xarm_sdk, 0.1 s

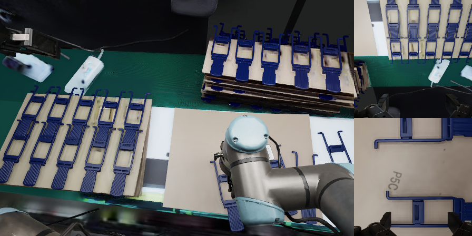R 284 -81 47, 0 0 -100, -97 -25 0, 88. L 374 332 440, 48 -1 -88, 1 100 -1, 88. Camera 82 0 779, 46 11 -88, 12 -99 -6
right.set_servo_cartesian([283.7, -81.1, 46.7, -179.8, -0.1, -75.8])
right.set_gripper_position(850)
left.set_servo_cartesian([374.3, 331.7, 439.7, -179.4, 28.6, 179.7])
left.set_gripper_position(850)

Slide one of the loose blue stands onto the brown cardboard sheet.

right.set_servo_cartesian([282.1, -80.7, 45.5, -180.0, -0.2, -75.5])
